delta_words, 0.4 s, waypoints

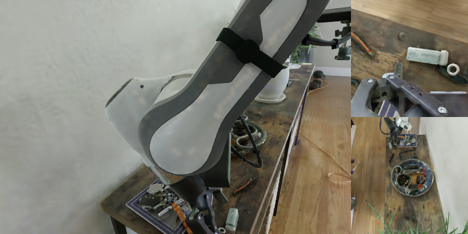R 74 403 317, 51 86 -4, -25 11 -96, 86. Camera 421, -3 43 90, 100 7 0

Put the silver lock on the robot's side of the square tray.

R right 8 up 75 near 4 tipleft 4 close 1
